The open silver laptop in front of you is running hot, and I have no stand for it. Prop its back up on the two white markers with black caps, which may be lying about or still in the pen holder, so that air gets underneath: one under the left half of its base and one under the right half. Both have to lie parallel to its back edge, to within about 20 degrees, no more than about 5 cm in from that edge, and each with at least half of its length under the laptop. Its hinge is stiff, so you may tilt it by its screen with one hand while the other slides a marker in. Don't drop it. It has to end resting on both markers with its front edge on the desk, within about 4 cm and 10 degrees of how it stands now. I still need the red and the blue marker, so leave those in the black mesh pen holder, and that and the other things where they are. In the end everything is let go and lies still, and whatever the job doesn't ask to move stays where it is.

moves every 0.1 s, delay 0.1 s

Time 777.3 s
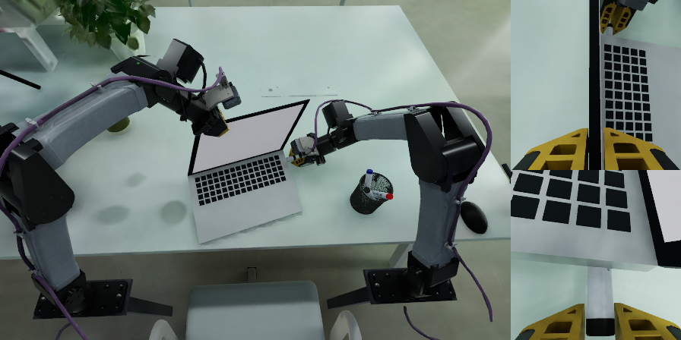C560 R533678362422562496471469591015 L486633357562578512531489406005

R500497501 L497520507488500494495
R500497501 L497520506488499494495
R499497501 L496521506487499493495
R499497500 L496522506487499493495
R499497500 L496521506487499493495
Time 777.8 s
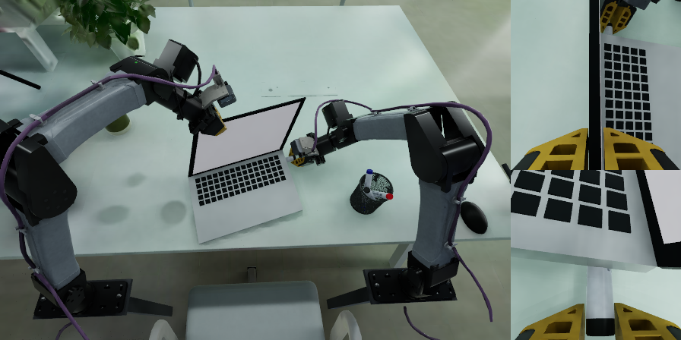C560 R533678362422562496470468590015 L484635359565576508530484406005

R500497500 L497521505487499493495
R500497499 L499519505489499494495
R500498499 L501516504490500494495
R500498499 L501515504491500494495
R500498499 L501515504491499494495
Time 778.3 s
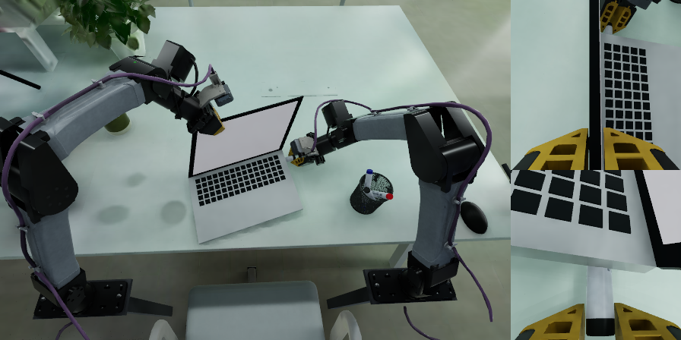C560 R533678362422562497470468590015 L483636360566575506530482406005

R500498499 L501515503491499494495
R500498499 L501515503491500495495
R500498499 L501515503491500495495
R500498499 L502515503491500495495
R500498499 L503514502492500495495
R500498499 L504511500493499497495
R500498499 L506508498495499498495
R500498499 L506507497495499499495
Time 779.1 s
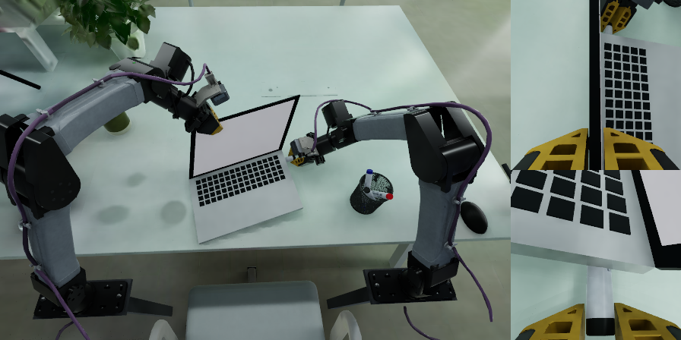C560 R533678362422562497470467590015 L481638361569572503529477407005

R500498499 L506507496495499499495
R500498499 L506507496495499499495
R500498499 L505507497495499499495
R500498499 L505507497495499500495
R500498499 L504507497495499500495
R500498499 L504507497495499499495
R500498499500500500527 L504506498496499499540
R500498499500500500527 L504506498496499499540
R500499499500500500521 L504505497497500499532
R503506501500501497500 L503496497500501498507
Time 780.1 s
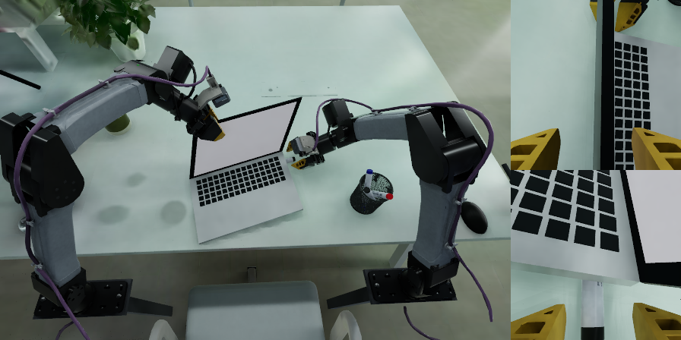C560 R532675362420559495470466589040 L481642361568573501531472409045

R504511501499502495500 L504491497502502498500
R504512501499502495500 L503492498502502498500
R504511501499502495500 L503492498502502498500
R504511501499502495500 L503492498503502499500
R514501502499502496500 L496485495502501499500
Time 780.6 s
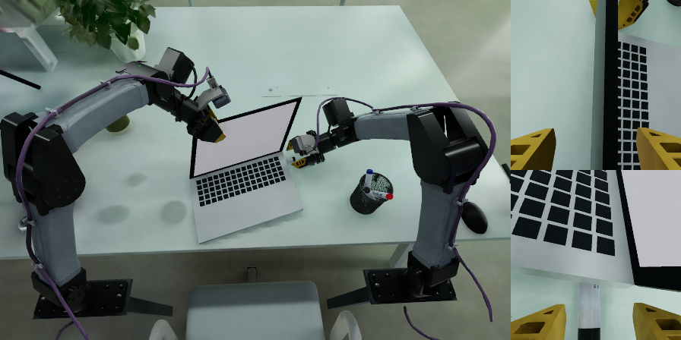C560 R532675362420559496470466589040 L482642361569573500532471410049

R523490503499502497500 L489477491
R535473504499504494500 L479466491503499498500
R541456505499506490500 L470456494505498497500
R536445500499507490500 L470455498508493497500
R529443496498507491500 L469461502510489497500
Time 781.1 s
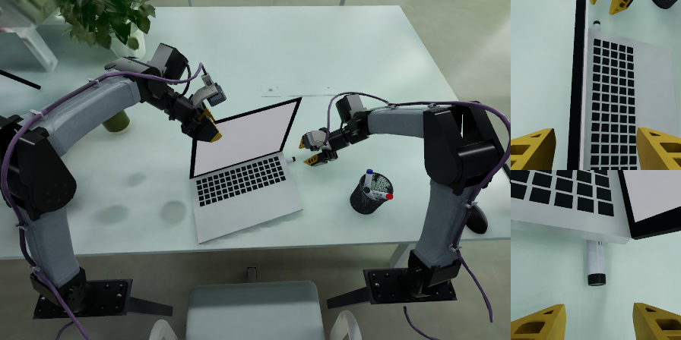C560 R543670363424565499475472593040 L479635358570571500531470410049

R526451488495507491500 L473468502510487498500
R520468488494506493500 L481475508511488498500
R522473482493507493500 L485477506513487497500
R524474477493507493500 L487480501515487496500
R527470471493508493500 L488479496516486495500
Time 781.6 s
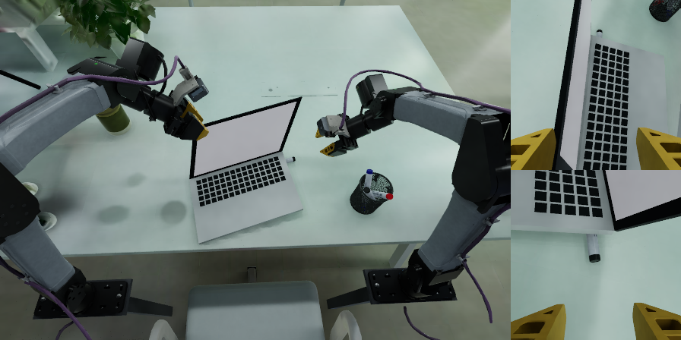C560 R551655361430572503481477595040 L472628353572569510538473412050

R521478476494506495500 L492476504516488495500
R521482472494506495500 L495476505518488494500
R522484470494506495500 L496480502519488494500
R526480465494507495500 L494485494519486493500
R520482474496505496500 L495480501517488494500
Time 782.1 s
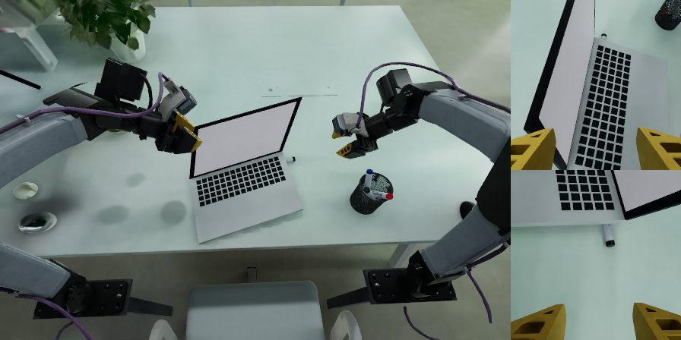C560 R560645352435576506487481597040 L469628345573564523546479414050

R520484472497506497500 L496477503519487493500
R521489467496506496500 L496479502520486493500
R526488461495508496500 L495487492520485493500
R527487459497508496500 L495485491521484492500
R526492457497509497500 L494481494522482490500
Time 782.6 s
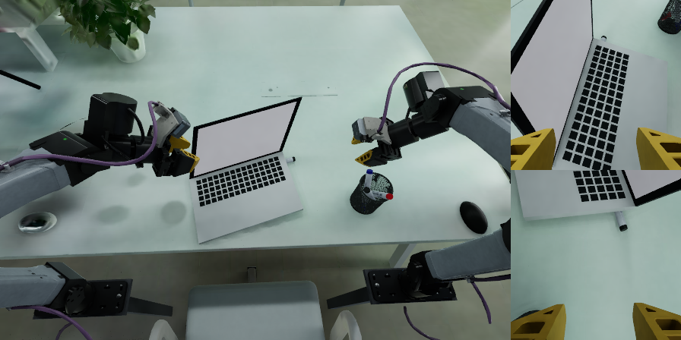C560 R568638342439578512495481598040 L468630334574557536552487415050

R525499456496509497500 L494480496521481489500
R519502466496507497500 L494477504519483490500
R514508472497506498500 L493477506518483490500
R511514476498506499500 L493478507517483490500
R510517477499506499500 L492481503515483490500
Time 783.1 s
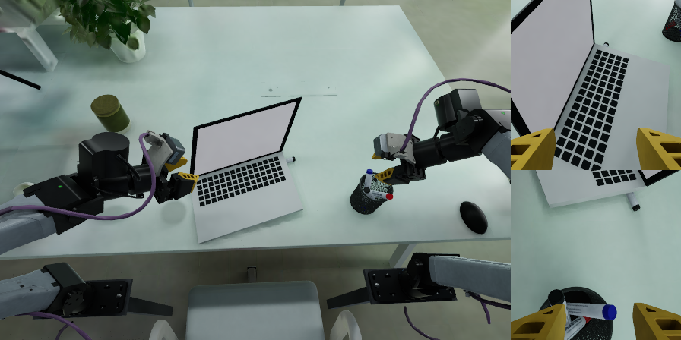C560 R577637329442579518506482598040 L467633325573548550559494419050

R509513484501506499500 L492479505514484490500
R507508490503505499500 L492476509514484490500
R505505496503503499500 L492475513512486491500
R502506501503502499500 L493475512511487492500
R500506505 L493476512511488492500
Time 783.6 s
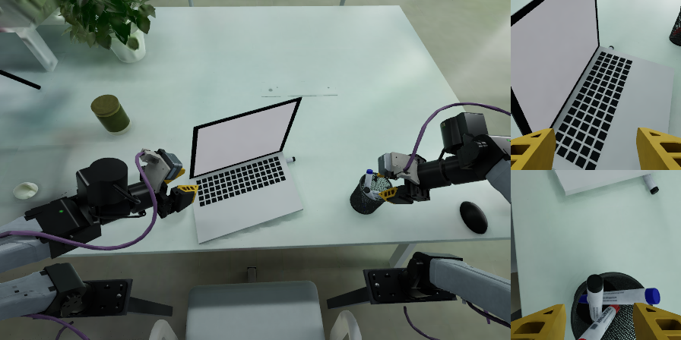C560 R579642321444580520511484598040 L467635321570542558565497424050

R499508506 L493478509510489492500
R498508506 L492479509510489492500
R498508506 L492479509510489492500
R497507505 L493478509510490492500
R498504505 L494477511509490492500
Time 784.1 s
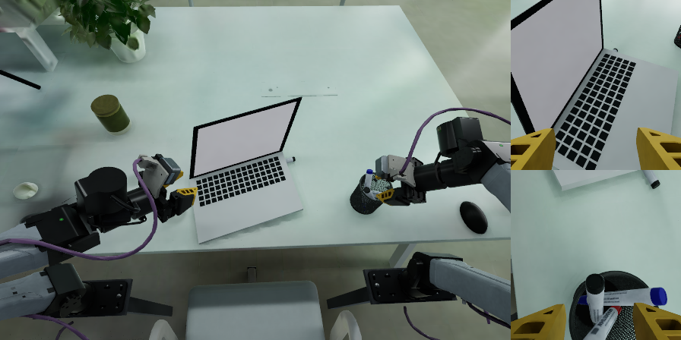C560 R579646321444580521513484598040 L466636319568539562567499426050

R499501505 L494476512508491493500
R499500505 L494476513508491493500
R499500504 L494476512508492493500
R499500503 L495476512508492493500
R499500503 L495477512508492493500
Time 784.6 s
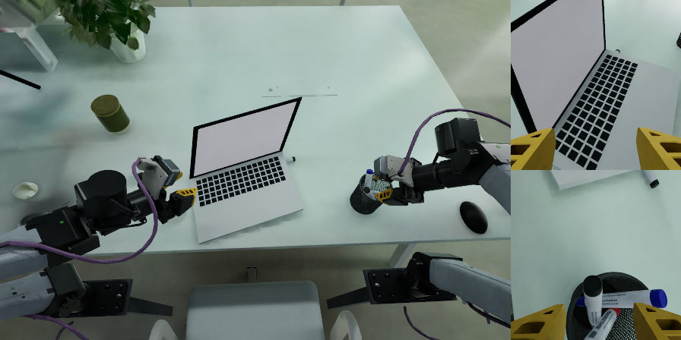C560 R579646322444580522514483598040 L466635319567538564569499427050

R499500502 L496479511507493494500
L497485508505495495500
L498491505503497497500
L499495502
hold
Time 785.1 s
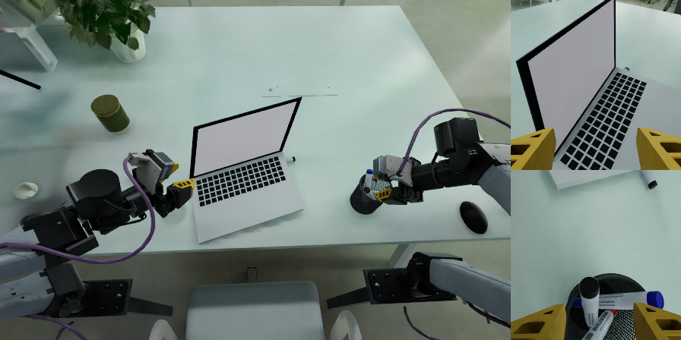C560 R579646323445580523513481597040 L465630322565530570573500432050

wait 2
L500502499
hold
L500502499
L500502499
L500502499
L500502499
L501502499
L500502500
L500502500
L500502500
L500502500
hold
R498505499498499500492
R496509499496497499492 L500502500
R493516499495496499495
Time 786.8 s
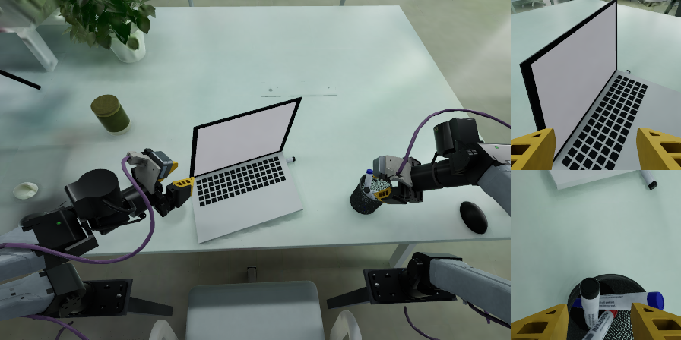C560 R578646322444580522512482598035 L465629322565529570574500432050

R492521501494496498500 L500502500
R492522503495498498500
R493519505497499499500
R496512506
R499507506
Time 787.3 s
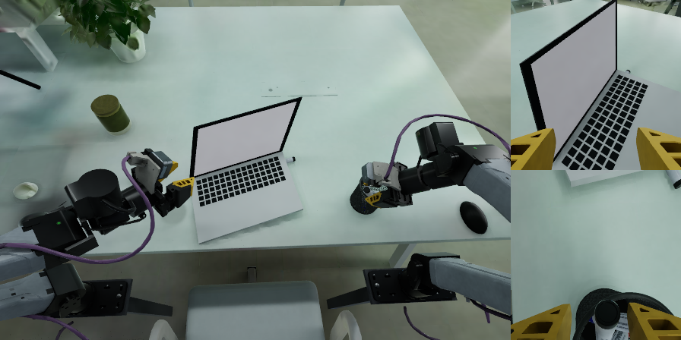C560 R575653321445582515507487599033 L465629322565529570574500432050

R501504505
R501503504
R501504503
R501504503
R501503502499501499468
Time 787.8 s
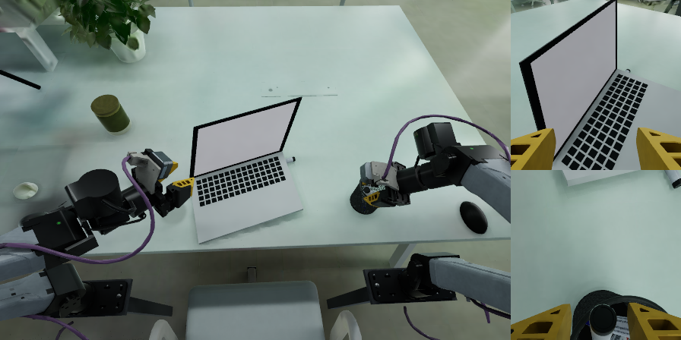C560 R575654322445582515507487599033 L465630322565529570574500432050

R501501502499501500468
R500500501500501500486
R500500501500500500486
R500500500500500500486
R498485500
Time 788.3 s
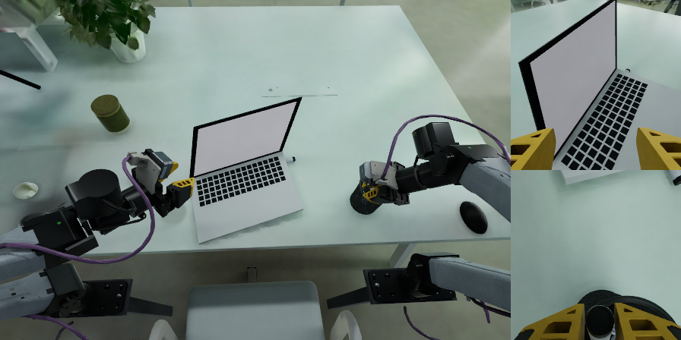C560 R575654323445582515508487599015 L465630322565529570573500432050

R495470500502500500490
R489457500
R485449497
R487456493
R488458490500504499490
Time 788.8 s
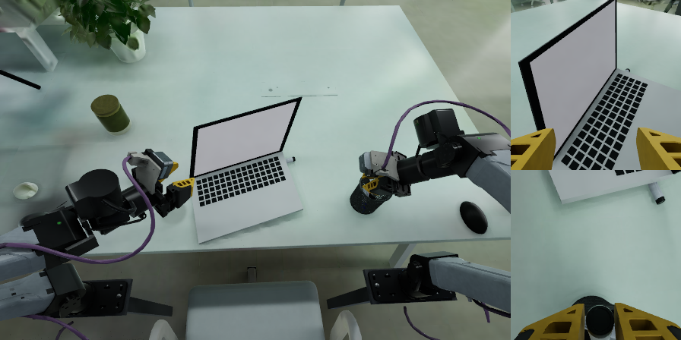C560 R571644325445582517507484598015 L465630322565529570573500432050

R488458490499506497490
R487455490500507497490
R489452495502512495490
R491452498502518493490
R496462499501517494490
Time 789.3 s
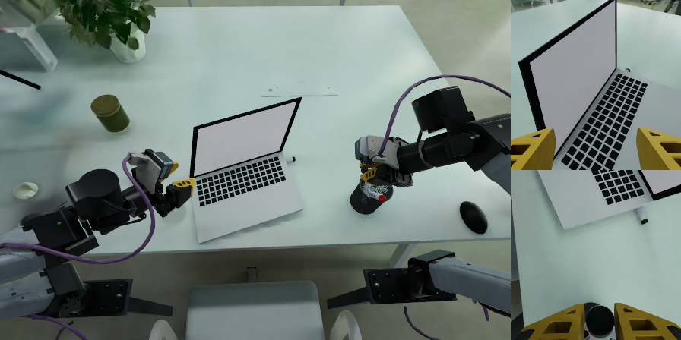C560 R564629323449583521510482598015 L465630322565529570573500432050

R493469503496519501490
R489477505491520508490
R480481508487520512490
R473482510487519516490
R465482512487517520490
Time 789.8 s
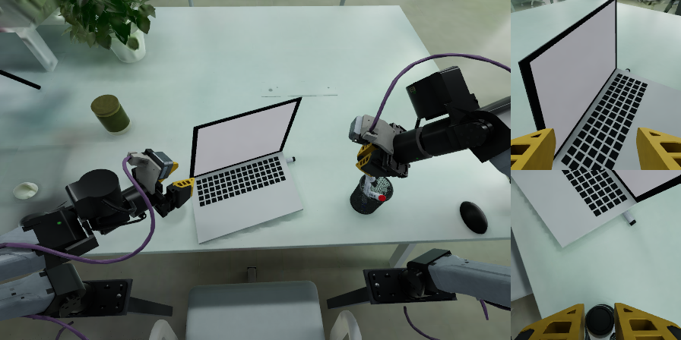C560 R559621325452584524531491594015 L465630322565529570573500432050

R457480515489516524490
R450477518491514527490
R446477520492513528490
R458479516495509523490
R458483516495508523490
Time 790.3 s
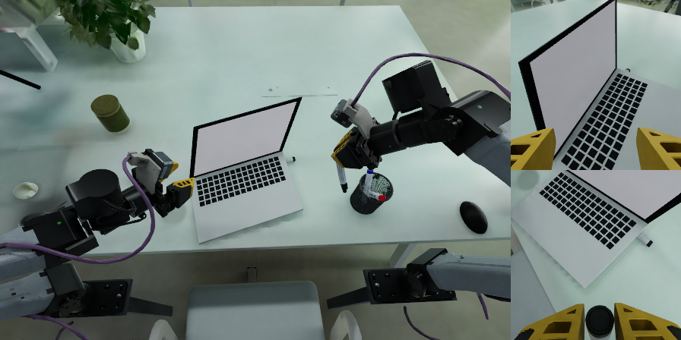C560 R545620330440577522550515586015 L465630322565529570573500432050

R456487516494508523490
R461489513495506520490
R458490515494506521490
R456488517494507523490
R461488515496505521490
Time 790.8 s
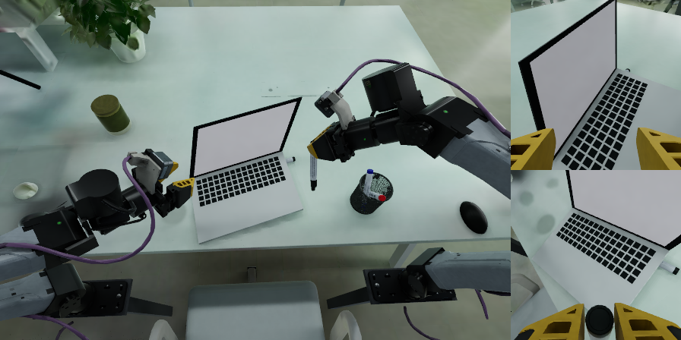C560 R533620334428566523555533577015 L465630322565529570573500432050

R458489516495506522490
R455487517494507524490
R460485514496505521490
R458486515495506522490
R457485517494507524490
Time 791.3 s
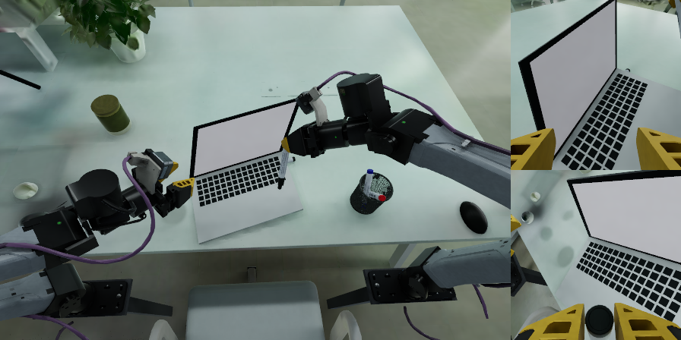C560 R519623339420554524555552566015 L465630322565529570573500432050

R463485514496505521490
R461487516495506521490
R459485518494508523490
R466483514496506520490
R468486515495507519490
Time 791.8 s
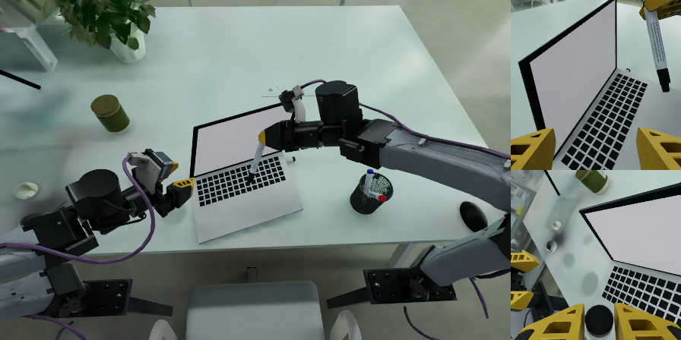C560 R506625344412541525548570553015 L465630322565529570573500432050

R471484516495508519490
R472484516495508518490
R473485515495508517490 L502501502
R477481514496508516490 L504501504
R479478514498507515490 L505501505
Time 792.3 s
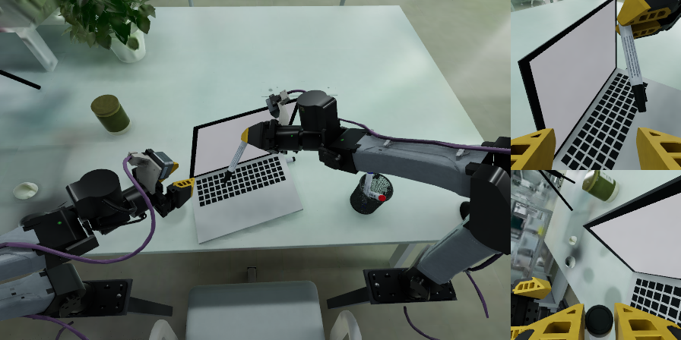C560 R496628346409533526541583538015 L465631322565530570573500432050

R482476513500506514490 L505497505
R483474513501505513490 L506492505502500497500
R487472512504504511490 L505488504503500496500
R487471511504504511490 L506487506504500496500
R487471511505504511490 L507486508504500496500
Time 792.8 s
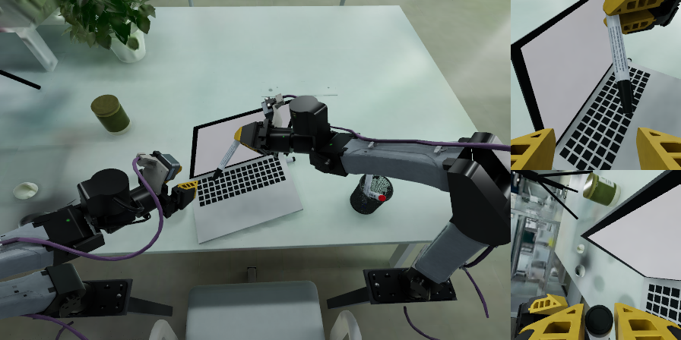C560 R492630348409529529537589528015 L466634323564534569573500432050

R485473511504504511490 L509487509504500496500
R486475510504503510490 L509486509504500495500
R488474509505503509490 L507481508505500495500
R491473509506502508490 L506479507505500494500
R492472508507502508490 L505478507505500494500
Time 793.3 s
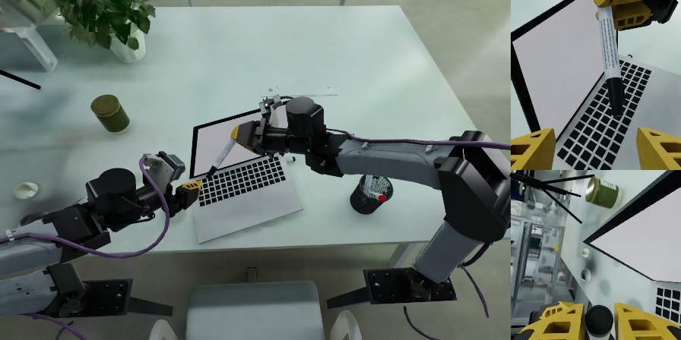C560 R490630349408527530535591523015 L467637324563536568573500432050

R492473508508502507490 L505478506505500494500
R492474508508501507490 L504479506505500495500
R494477506507501506490 L504480507505499495500
R496485504505501504490 L503482506504499496500
R498494501503500502490 L501489504503499497500
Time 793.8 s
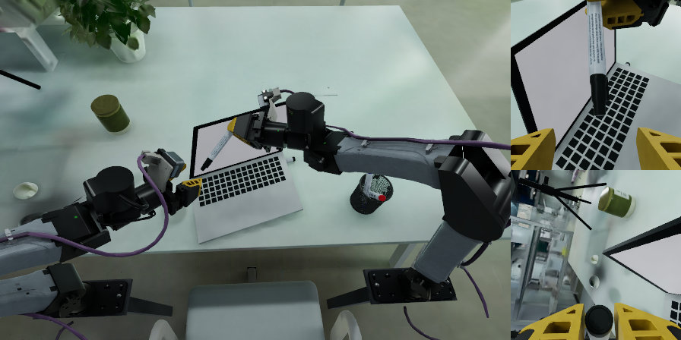C560 R488625351408520532530592527015 L468634325565532569573500431050

L500495502
hold
L499502500
L499502500
L499502500
L499502500
L499502500
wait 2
L499502500
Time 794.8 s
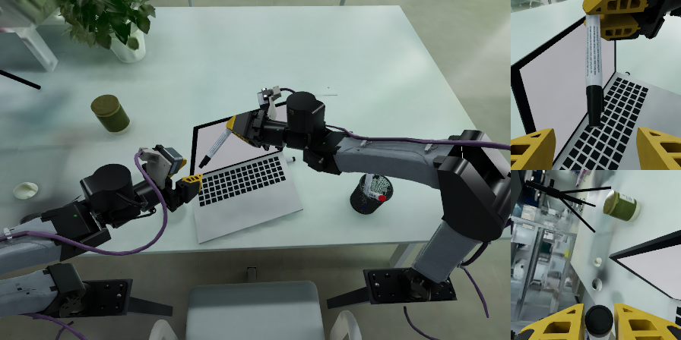C560 R488623351407518533528591529015 L469631326565529570573499432050

hold
hold
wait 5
L504503504500500500482
L508505509500500500482
L514507515501499500490
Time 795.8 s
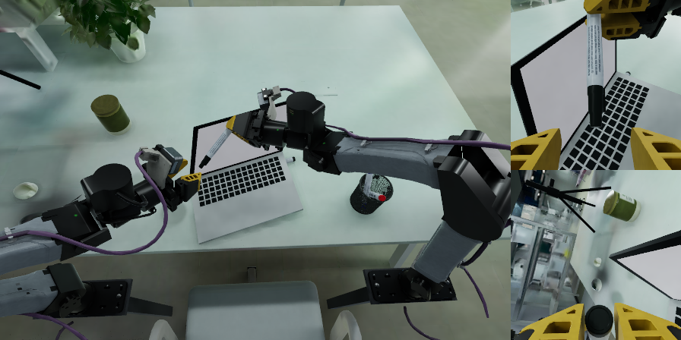C560 R488623351407518533528591529015 L469632326565530570573500432037

L517502519502499498500
L518493519504499496500
L517486518505500495500
L512483513505500495500
L508484509504500496500
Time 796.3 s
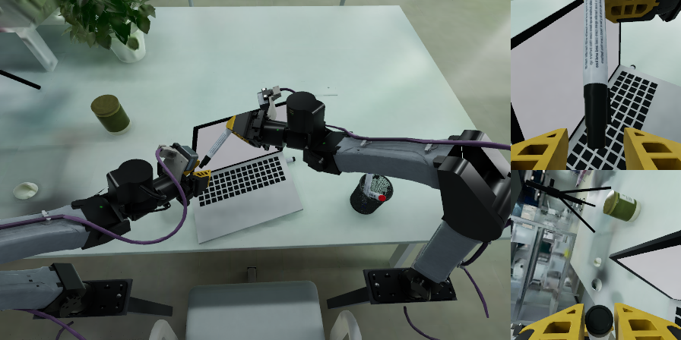C560 R488623351407518533528591529015 L474638332564533570574500433032

L505486505504500496500
L504488504503500497500
L504490503503500498500
L503492503
L503493502502500498468
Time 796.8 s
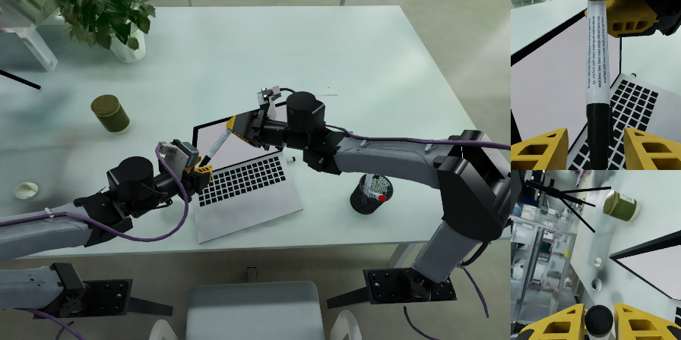C560 R488623351407518533528591529015 L474636333564530571574500433032

L503495501501500499468
L502497500500500499488
L501497501500500499489
L501497501500500499489
L501497501
R500501500499500499530 L501497500
R500501500499500499530 L501498500
R500500500499500499523
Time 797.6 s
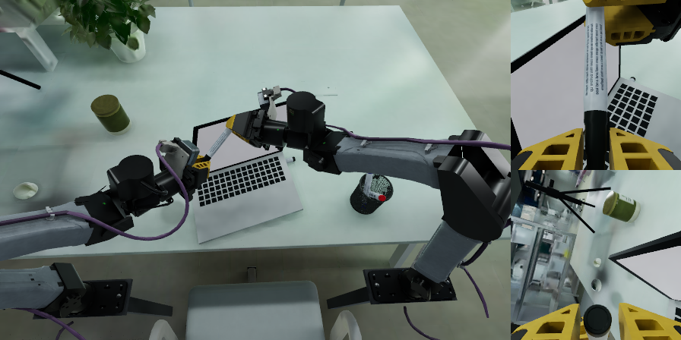C560 R488624352407519533529591529032 L475634333565528571574500433012

L499503499
R500498500 L499504498
L499504498
R513502499500499498500 L491512490499500502490
R525506499500498496500 L484519481498499502490
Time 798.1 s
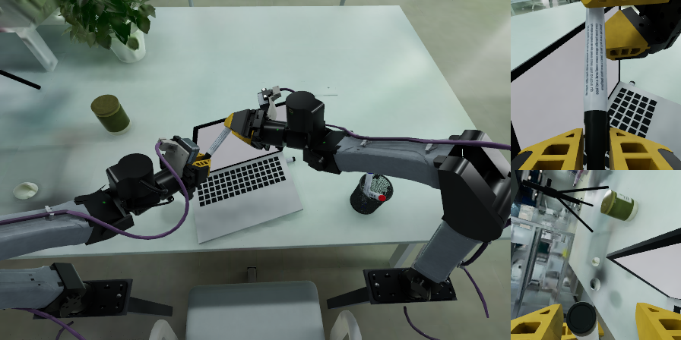C560 R488624352408520533530591528044 L476633334565527571574500433012

R536504499503496493500 L475528475498502506490
R546501499506495491500 L469530474498505509490
R543492497509495492500 L472525477499507510490
R540491493512492492500 L468530480496510513490
R538496491513490490500 L464536481493513515490
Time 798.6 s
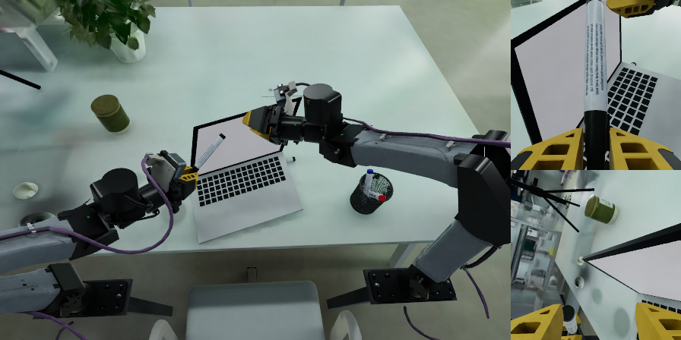C560 R500625356410527534538587532044 L467639328565530570572503431012

R536503490511490489500 L464540481491514515490
R538501495513489489512 L464540483489517515490
R539495497516488490512 L465539485487520514490
R531493496514488493507 L473534485488518511490
R530493497515487495500 L477531483487520509490
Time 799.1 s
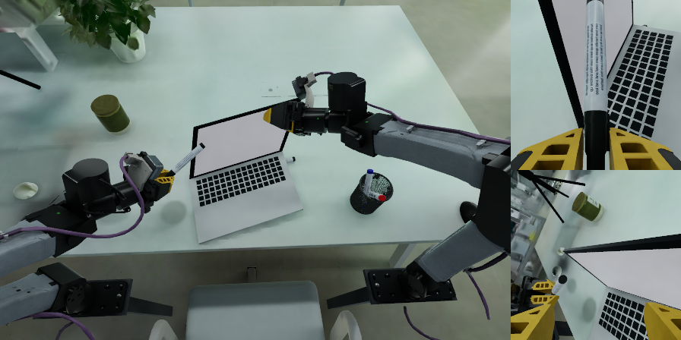C560 R514626360411534532545575548055 L449647329565544562567507426012

R528493497515485496500 L479528484487521508490
R527492498515484497500 L476527488487519508490
R529493501515484498500 L476529486487520508490
R527496502514482499500 L477532484487522507490
R523501500512482499500 L478531484487520506490
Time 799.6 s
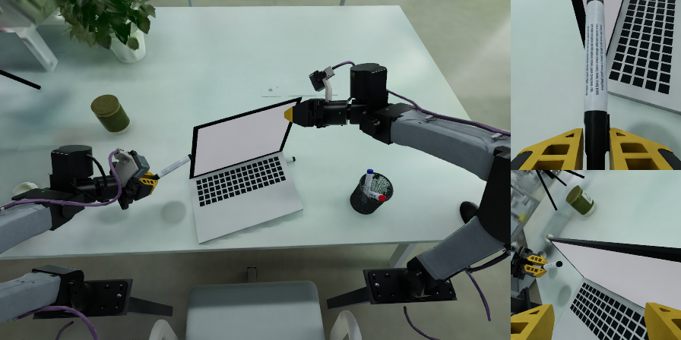C560 R526626364410534527544563564056 L437656331567558547555505416012

R521509502510480500500 L481534482489521505490
R520514502509478501500 L484536479491523504490
R516512499507480502500 L489531479492520503490
R514512500507480504500 L497527478493516500490
R512511499507478506500 L504521478495512498490
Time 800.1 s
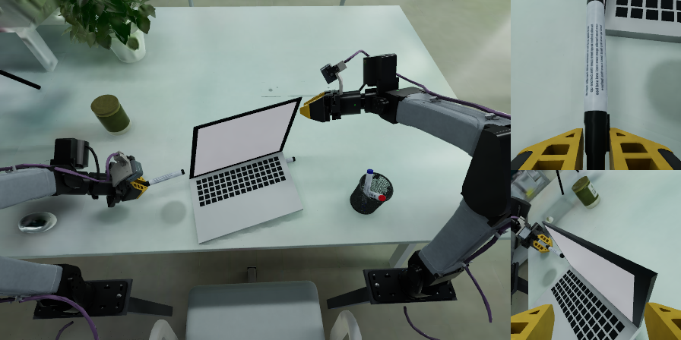C560 R535628371407533516532551580056 L427669333567568530539503408012

R510511502507478507500 L506514480495508496490
R510513502506479508500 L506508482494505495490
R506513498504480508500 L506504483495504495490
R501511495504481508500 L506504483494503495490
R498509493504482508500 L506504483493502495490
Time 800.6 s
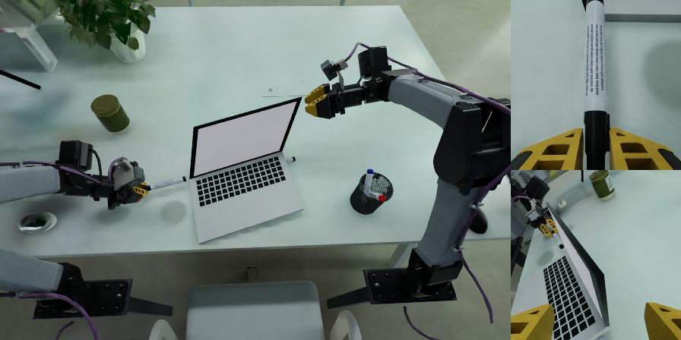C560 R538633379404529500512539591056 L427673332567569526532505405012

R498508492503483508500 L506504482493502495490
R496508490504484507500 L505504483493502495490
R494509487504485506500 L503505484493501496490
R488508481501487505500 L502505487494501498490
R483506479500489505500 L502503491495500499490
